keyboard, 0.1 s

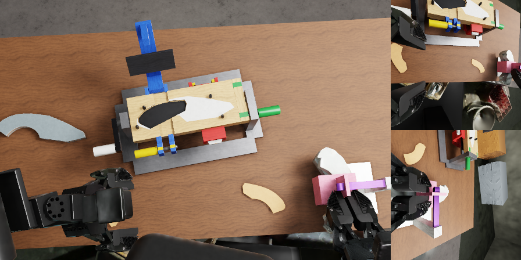R 286 933 58, -7 58 81, 100 1 8, 7. L -113 917 36, 51 86 6, 12 0 -99, 72. Camera 1266, 0 98 20, 100 0 0

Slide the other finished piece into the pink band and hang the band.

R> d3 x3 L> x1
